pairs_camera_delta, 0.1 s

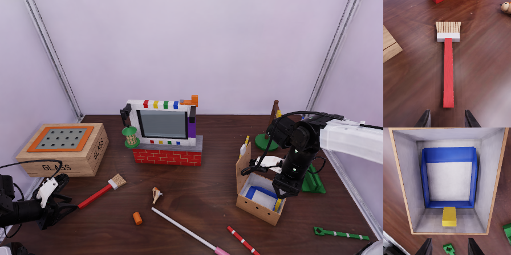R 267 185 645, -3 75 66, 52 -55 65, 39. L -383 243 689, 54 13 83, 72 43 -54, 36. Camera 663, -1 -77 -64

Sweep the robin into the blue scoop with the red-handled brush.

R: position x=-7 y=+19 z=+21 rotation rx=+0.0 ry=+0.2 rz=+0.3 grip=-1 | L: position x=+4 y=-5 z=+27 rotation rx=+1.6 ry=-3.6 rz=-0.2 grip=-1
